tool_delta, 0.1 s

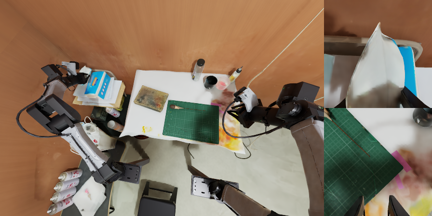R 270 483 165, -36 82 44, 79 2 62, 25. L -569 599 482, 8 62 78, 100 -2 -9, 33. Camera 643, -7 93 36, 100 7 0

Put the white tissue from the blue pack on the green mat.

R500500500500500500501 L501499500500501500467
